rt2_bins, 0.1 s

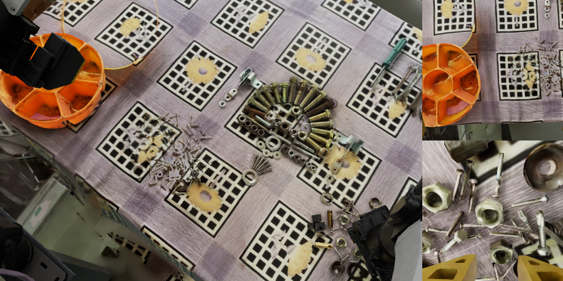R 385 -250 33, 3 0 -100, -49 -87 -2, 26. L 269 272 311, 47 0 -88, -2 -100 -1, 94. Camera 154 -91 749, 29 23 -93, 61 -79 0

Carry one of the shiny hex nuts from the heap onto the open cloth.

0 127 128 126 128 130 128 183 128 128 128 128 128 128 0
